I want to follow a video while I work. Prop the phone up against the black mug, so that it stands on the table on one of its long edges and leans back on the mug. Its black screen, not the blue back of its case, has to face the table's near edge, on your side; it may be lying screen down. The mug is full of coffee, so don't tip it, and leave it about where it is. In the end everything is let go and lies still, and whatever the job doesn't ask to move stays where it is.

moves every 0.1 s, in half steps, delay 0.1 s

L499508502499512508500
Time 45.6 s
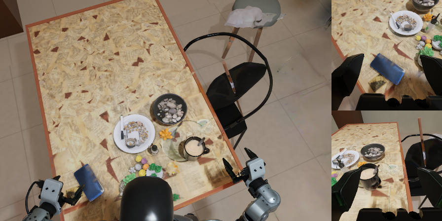C564 R555719318459526587591506541082e549729251 L419721296527556578594502466082e423721234

L501516503497522516500
L500528506495540528500
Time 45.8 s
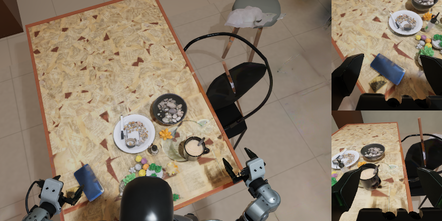C564 R555719318459526587591506541082e549729251 L419722296529557576592505462082e423721234

L501534509494552538500
L501540511494562544500e479460480
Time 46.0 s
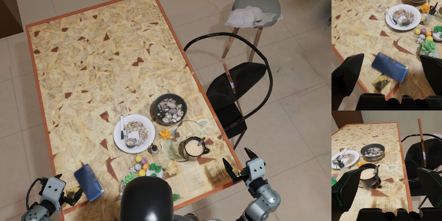C564 R555719318459526587591506541082e549729251 L419725297534562571585512449082e422720233

L501544509494566549500e473452485
L505542510495570547500
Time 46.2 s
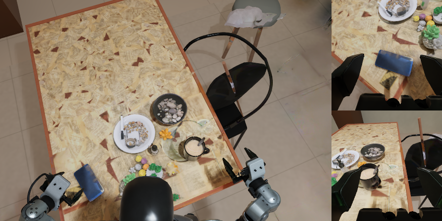C564 R555719318459526587591506541082e549729251 L418729297536570561572521433082e420716232

L506540515498570544500
L501544511495568547500
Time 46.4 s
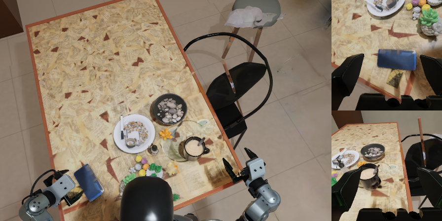C564 R555719318459526587591506541082e549729251 L419733298539575553553529420082e418713233

L499546508492568548500e466454525
L499546508492568548500e465444528
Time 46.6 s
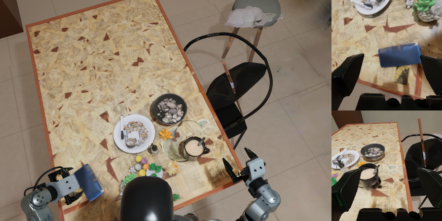C564 R555719318459526587591506541082e549729251 L419737299538582543531533411082e415710235

L499544508493568546500
L501542511496566543500
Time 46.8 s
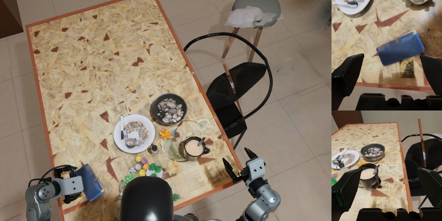C564 R555719318459526587591506541082e549729251 L419741299533588533508532406082e412706238

L499542510495568545500
L497544508493568546500e481458551
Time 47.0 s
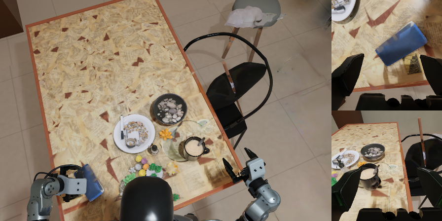C564 R555719318459526587591506541082e549729251 L419745301527593526484531406082e410703242

L496546507493568546500e485458552
L497546508491566546500
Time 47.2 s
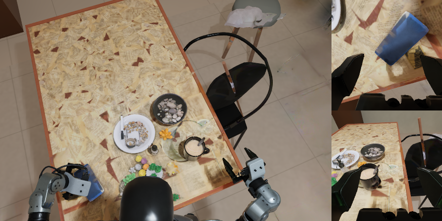C564 R555719318459526587591506541082e549729251 L418748301518597519461524411082e409700247

L497546509494566544500
L494542504492558542500
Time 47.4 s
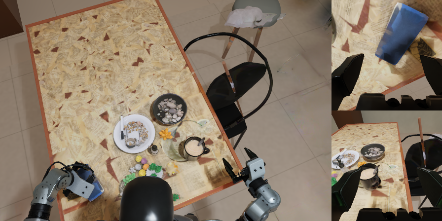C564 R555719318459526587591506541082e549729251 L418752303508598515441517421082e408697252

L494540498490552537500
L495530496490538528500
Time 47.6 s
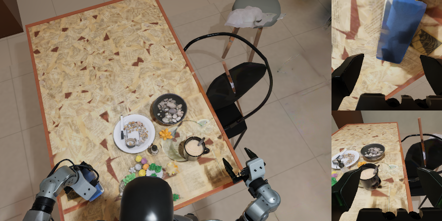C564 R555719318459526587591506541082e549729251 L418755304500599513428509431082e408697255

L495522496492530523500
L497512495496516513500
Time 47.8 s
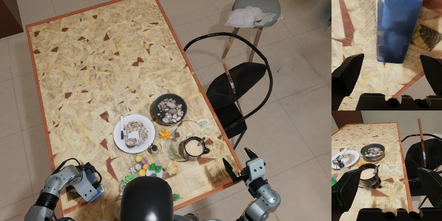C564 R555719318459526587591506541082e549729251 L418758303494599511422502438082e408698257

L500502500500508506500
L499496504
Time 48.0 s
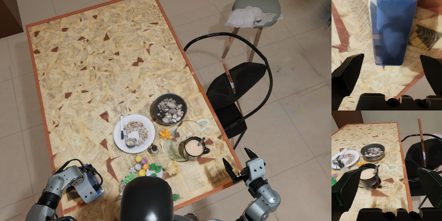C564 R555719318459526587591506541082e549729251 L418758303492599510420499441082e408698257

L500496506
L499494508
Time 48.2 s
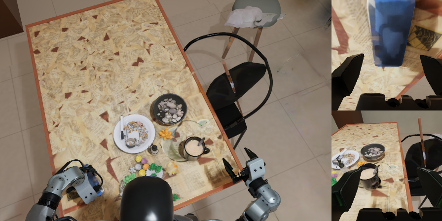C564 R555719318459526587591506541082e549729251 L418759302492599509419499441082e408698257

L500494506
L500494506
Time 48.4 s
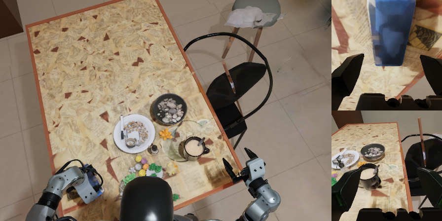C564 R555719318459526587591506541082e549729251 L418759303492599510419499441082e408698257

L500494506
L499496502
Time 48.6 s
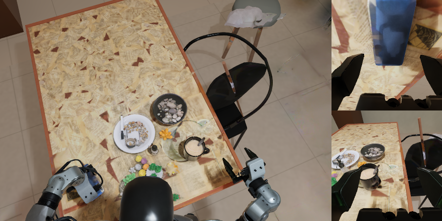C564 R555719318459526587591506541082e549729251 L418758303492599510419500441082e408698257

hold
hold
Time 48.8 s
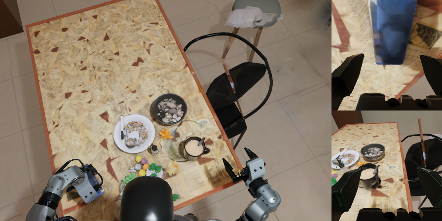C564 R555719318459526587591506541082e549729251 L418758303491599511419499441082e408698257

hold
hold
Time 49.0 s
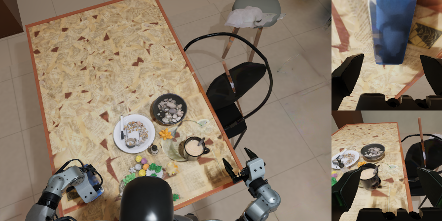C564 R555719318459526587591506541082e549729251 L418758303491599511419499441082e408698257

L499516504
L497534509500496500500
L496546507
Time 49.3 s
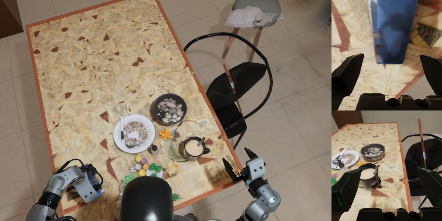C564 R555719318459526587591506541082e549729251 L418759305492599512420501441082e409700258

Re510492484 L494550498
Re510492482 L496544494
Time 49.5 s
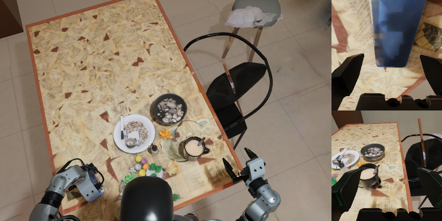C564 R555719318460527588591506540082e549728250 L417764305492599511420500439082e409703259

R496498501 L499540496
R497496501 L499532497
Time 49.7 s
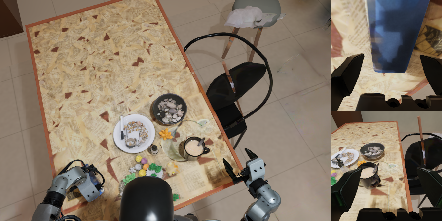C564 R555719318459526587591506541082e550728249 L417767305491599511420500439082e410705259

L501528498
L501522498
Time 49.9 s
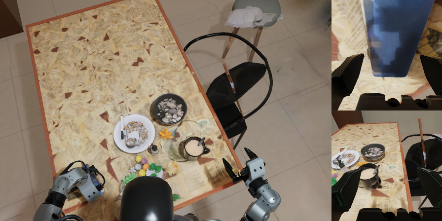C564 R554719318459526587591506541082e550728249 L417769305491599511421499439082e410707259

L503518497
L503512499
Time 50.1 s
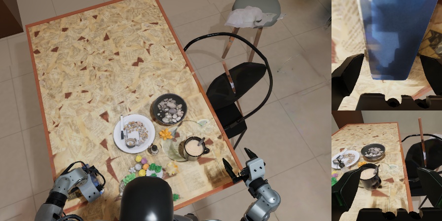C564 R555719318459526587591506541082e550728249 L417770305491599511420499439082e411708259

Re506494489 L503506499
Re506494489 L503504499
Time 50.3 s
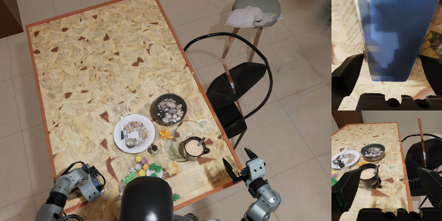C564 R555719318459526587591506541082e550727248 L417771305491599511421499439082e411708259

L503504499
L503504499
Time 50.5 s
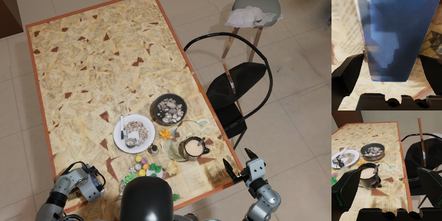C564 R555719318459527587591506541082e551727247 L417771305491599511420499439082e411708259

L503502499499500497474
L503502499499500497474
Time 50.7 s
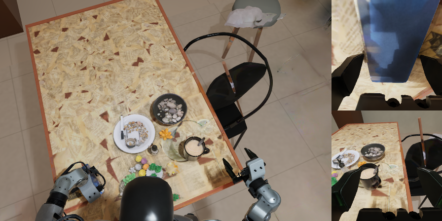C564 R555719318459526587591506541082e551727248 L417771305491599511420500440072e411708259

L503502499500500500485
L501502498500500500488
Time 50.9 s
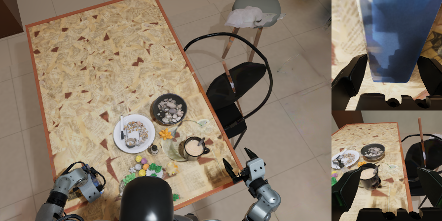C564 R555719318459526587591506541082e551727247 L417771305492599511420500440069e411708259

L501500498500500500488
L503500499498500499488
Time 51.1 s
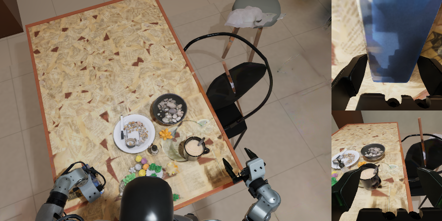C564 R555719318459526587591506541082e551727247 L417771305492599511420500440069e411708259

R484496503504490493500 L501490498
R466492506510480489500 L501480498
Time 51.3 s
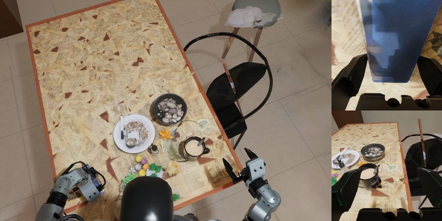C564 R554719318458526587591505542082e551727247 L417771305491599511420499440069e411708259

R441486507518462479500 L503462499
R422480507524452472500 L502446507
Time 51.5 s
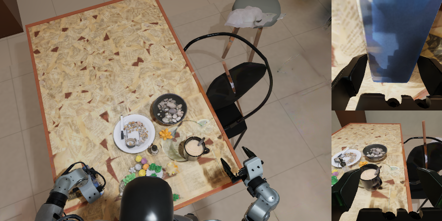C564 R550718319452524584587499550082e551727248 L417769303491599509420498440069e410706259

R408478505529442465493 L505430510503502497490
R403478501530440461493e521486513 L508420509504502495490
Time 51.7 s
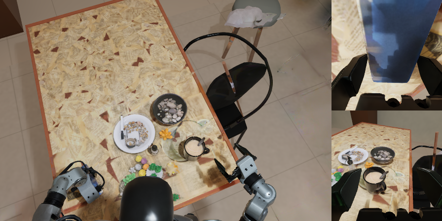C564 R542716320440523577576486564080e552726249 L417764304491599509420498440069e409703259

R401482494530438460492e528480516 L520406511504504489490
R398482489532438462495 L533398513503504484490
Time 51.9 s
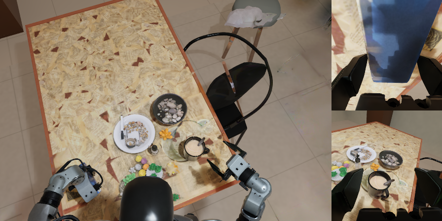C564 R534714319430526567560471575074e554725251 L417757303492599509420498441069e409698259

R398484485533436465493 L563396521503510472490
R401486481532438462495 L581402523503514461490
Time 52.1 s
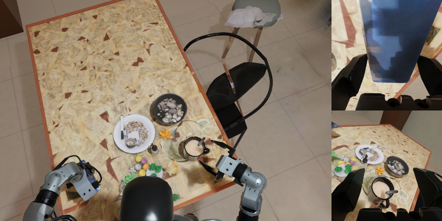C564 R523712318419528551536455582069e556723255 L423746306500600510418506443069e408693260

R408494480530440460494e532466544 L602416524501520452490
R411498476530440461500e534458549 L607430519498522449490
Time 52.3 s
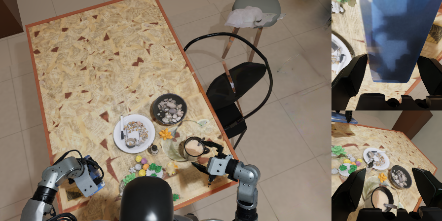C564 R517711317416533542520446582067e558721258 L429740308511599511416515448069e408693262

R412500473529438463494 L613446515496524448490
R414500473529438465495 L616454514495526446490e513526549
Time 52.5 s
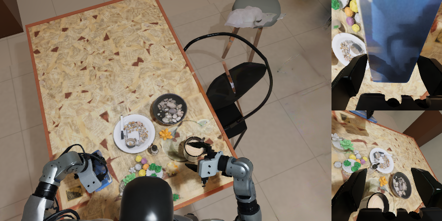C564 R509711315413540529497437578064e560718263 L439735310527596509416528454069e409696265

R423506472528440461493 L618462514495528446490e519528555
R429514474527442458495e501448578 L619468515494530447490
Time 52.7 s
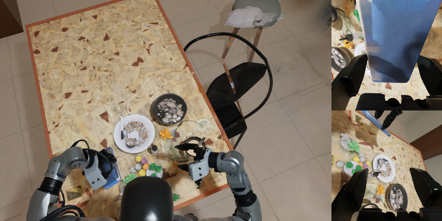C564 R501710312413547516476432569060e560714271 L449732312542591506417541461069e411699270

R435516474527442458494e494440580 L618480512494530447490
R439518475525444458500 L611482514497530453490
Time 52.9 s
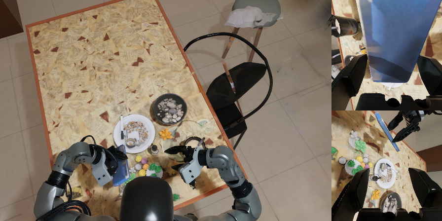C564 R496711310419558506455431556056e559710278 L461730313556583499421553468069e414703276

R446516480522450465494 L590486514501524460490
R456518485519456468495 L578486512501522465490e534514543
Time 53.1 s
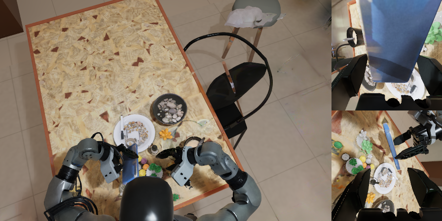C564 R490712307425566497439433542053e557706285 L469730314566575493426562474069e418707280

R471512492515468475493e475460544 L556488510503514473490e521498530
R478506497510478482495e485456533 L544490508502512482490
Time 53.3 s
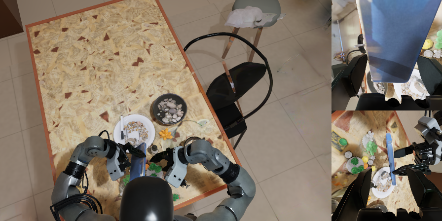C564 R487713306432573492429437530049e554703289 L474729315571570490430568478069e420708283

R489504501505490491500 L526492504502508488490
R490498499 L513490504503504492490
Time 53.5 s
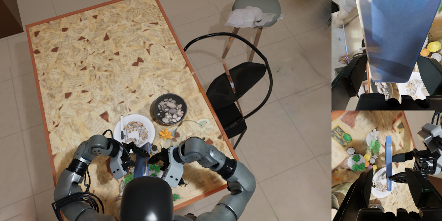C564 R486714306436576490424440526046e553700291 L477730315573567488432570479069e422708285

R496492505 L504488506504500495490
R496488507 L507486504504500495490
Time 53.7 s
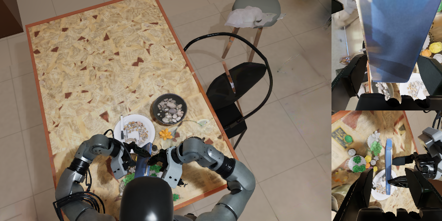C564 R486715305436576489424440526046e553700291 L477730315573567488432570479069e422708285

R496488507 L507486504504500495490
R496488507 L507486504504500495490
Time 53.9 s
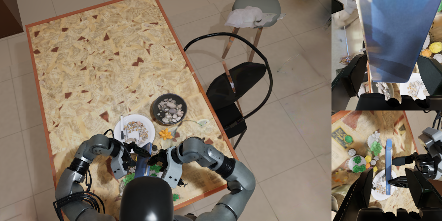C564 R486715306436576490424440526046e553700291 L477730315573567488432570479069e422708285

R496490505 L505486504
R499492504 L503490503
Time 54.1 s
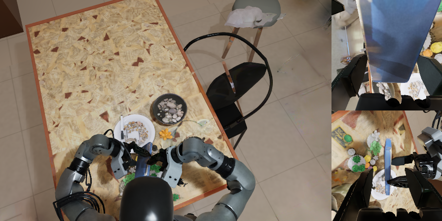C564 R486714306436576490424440526046e553699291 L477730315574567488432571480069e422708285

R499494502 L504492501
R499496502 L502496501
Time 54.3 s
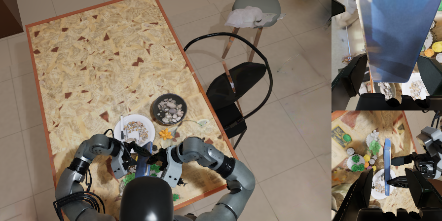C564 R486714306435576491425439526046e553699291 L478729315574566489433571480069e422708285

hold
hold
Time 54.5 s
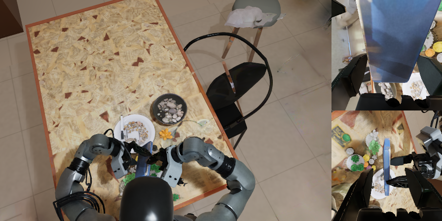C564 R486713306435576491425439526046e553699291 L478729315574566489433571480069e422708285

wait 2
R489516496501500503500
R477532492502500507500
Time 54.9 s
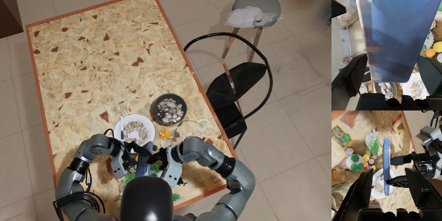C564 R485713306434575490426438526046e553700291 L478729315574566489433572480069e422708285

R471544492504500506493
R471546492503502503493e496510499
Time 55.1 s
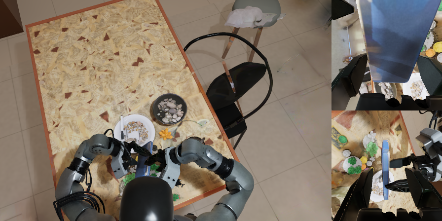C564 R482717305432573491428436526044e552702291 L478729315574566489433572480069e422708285

R472540495502500501490e495502503 Le495484503
R477538494501500498493 Le495482503
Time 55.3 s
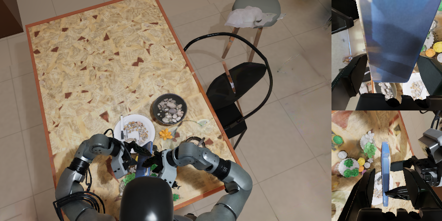C564 R480720305431572492429435526038e552703291 L478728316575566489434572480069e422707285

R482528496501500498489 L499504497
R488522498501502496492 L501504496
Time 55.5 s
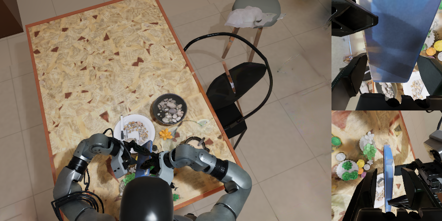C564 R478722305431572492429435525031e551703291 L478729315574566489433572480069e421706285

R494514500501500498470
R496510499501500498473
